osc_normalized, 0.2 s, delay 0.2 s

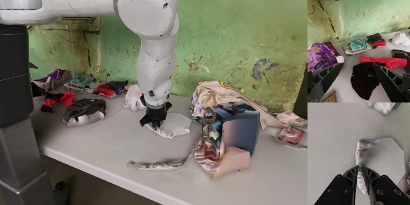R 334 -358 23, 37 16 -91, 86 -42 28, 9. L 355 411 199, 76 -28 -58, -35 -94 -2, 80. Camera -315 -665 442, 82 41 -39, 45 -89 0

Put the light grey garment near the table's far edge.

[-0.007, 0.002, 0.036, -0.002, 0.006, 0.001, 1.00, 0.000, 0.000, 0.000, 0.000, 0.000, 0.000, -1.00]
